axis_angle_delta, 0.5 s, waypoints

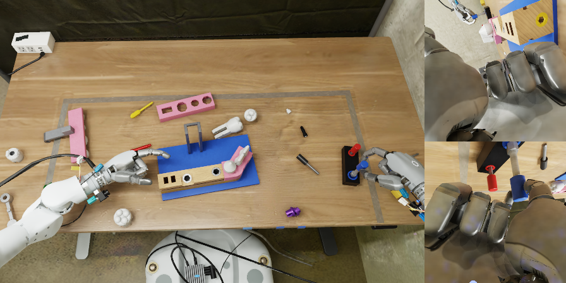R 432 -456 110, 27 52 -81, -94 34 -9, 19, tips -61 -150 225, -58 -179 227, -31 -146 129, -10 -149 126, 9 -156 117. L 436 133 130, -44 -90 -3, 80 -38 -46, 95, tips -64 112 217, -67 226 217, -20 149 122, 1 151 118, 20 157 110. Camera 107 0 1036, 42 -2 -91, -6 -100 0

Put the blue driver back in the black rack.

right position: -0.1 0.0 -0.6; rotation: 0.54 0.84 0.01 0.2; gripper: 0.0; thumb: 0.0 0.0 0.0; index: 0.0 0.0 0.0; ring: 0.0 0.0 0.0
left position: 0.0 0.0 0.0; rotation: 0.07 0.73 0.68 0.1
